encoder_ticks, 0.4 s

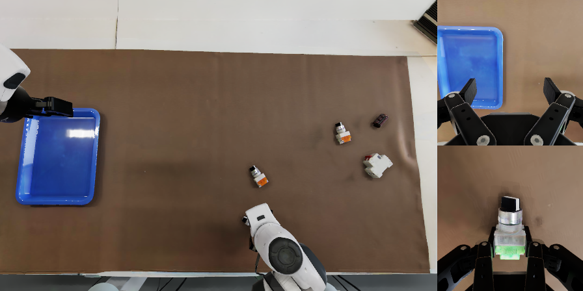R joints 24 -10 17 -156 5 147 -30, 298 -147 15, 0 0 -100, 92 -39 0, 38. L joints -1 2 -5 -94 0 103 -5, 603 378 320, 9 0 -100, 2 -100 1, 88. Camera 454 2 875, 14 -2 -99, 0 -100 2
2326,1930,2240,268,2104,3716,1712,38,2035,2073,1989,975,2047,3219,1996,88

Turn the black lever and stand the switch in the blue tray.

2335,1857,2230,272,2136,3656,1669,0,2030,1998,1977,866,1970,3276,2059,80
